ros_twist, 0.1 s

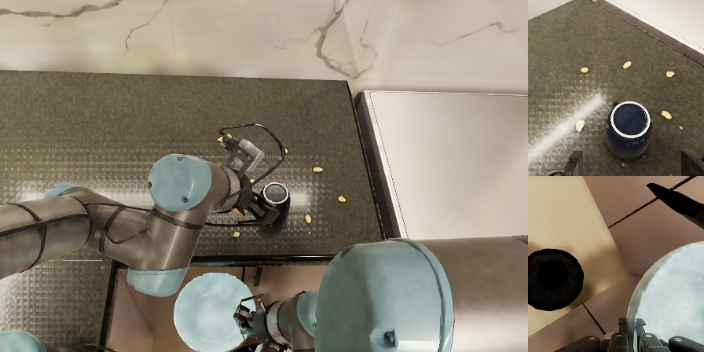R 228 19 -64, 5 36 -93, 13 92 36, 8. L 428 84 136, 53 -24 -81, -41 -91 0, 88. Camera -3 0 849, 56 9 -82, 29 -95 9

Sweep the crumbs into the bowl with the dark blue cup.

right_twist: {linear: {x: 0.003, y: 0.000, z: 0.005}, angular: {x: 0.00, y: 0.00, z: 0.00}}
right_gripper: {position: 0.000}
left_twist: {linear: {x: 0.002, y: 0.003, z: 0.001}, angular: {x: 0.00, y: 0.02, z: 0.03}}
left_gripper: {position: 0.088}
